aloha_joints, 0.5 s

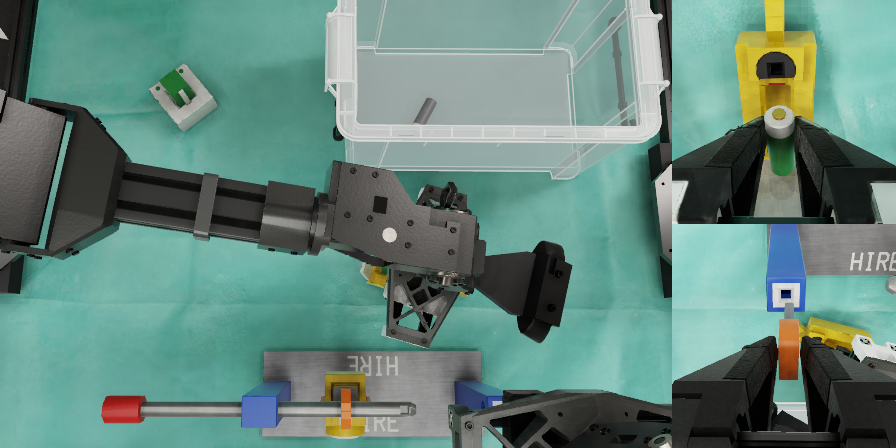R joints 32 5 0 0 85 -58, -202 -146 228, 0 2 -100, -1 100 2, 9. L joints -7 46 -36 0 79 9, -70 -80 63, -1 -1 -100, -96 27 0, 13. Camera -132 2 687, 19 1 -98, 1 -100 -1
[-0.120, 0.799, -0.627, -0.008, 1.380, 0.152, 0.21, 0.552, 0.089, 0.003, -0.003, 1.481, -1.020, 0.14]

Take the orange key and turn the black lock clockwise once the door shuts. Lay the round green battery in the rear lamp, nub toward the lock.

[-0.123, 0.813, -0.620, 0.008, 1.369, 0.163, 0.00, 0.552, 0.089, 0.003, -0.003, 1.481, -1.020, 0.00]
